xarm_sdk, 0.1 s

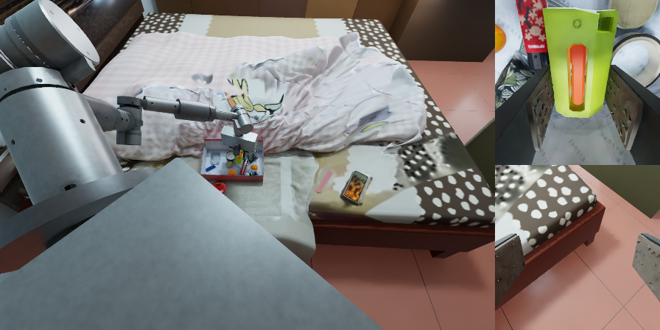R 729 -409 272, 74 -1 -68, -1 -100 0, 78. L 571 546 60, 10 9 -99, -42 91 4, 35. Base. Head 42 53. Camera 68 41 914, 45 41 -80, 67 -74 0
right.set_servo_cartesian([728.9, -408.7, 271.8, -179.7, -47.4, -1.0])
right.set_gripper_position(849)
left.set_servo_cartesian([570.7, 546.1, 59.6, 177.5, 7.7, -155.6])
left.set_gripper_position(377)
base.move(0.0, 0.0, 0.0)
head.move(41.8, 53.0)

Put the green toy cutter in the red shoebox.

right.set_servo_cartesian([728.8, -408.8, 271.8, -179.7, -47.4, -1.0])
left.set_servo_cartesian([569.8, 548.3, 51.2, 177.3, 7.5, -155.4])
left.set_gripper_position(311)
head.move(41.7, 53.0)
